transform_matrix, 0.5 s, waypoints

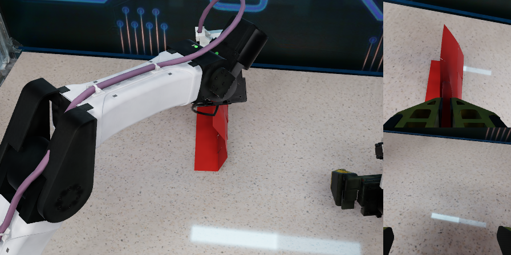R 384 -254 90, 89 16 -42, 19 -98 3, 93. L 516 29 143, 72 6 -69, 16 -98 8, 8. Camera -119 0 705, 68 8 -73, 12 -99 0
right matrix: 0.404 0.193 0.894 0.384 0.107 -0.981 0.164 -0.254 0.908 0.029 -0.417 0.090; gripper: 0.093
left matrix: 0.676 0.155 0.720 0.516 0.164 -0.985 0.058 0.029 0.718 0.079 -0.691 0.143; gripper: 0.008

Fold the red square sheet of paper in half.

right matrix: 0.404 0.193 0.894 0.384 0.107 -0.981 0.164 -0.254 0.909 0.029 -0.417 0.090
left matrix: 0.630 0.159 0.760 0.526 0.199 -0.979 0.040 0.015 0.751 0.126 -0.648 0.087; gripper: 0.004
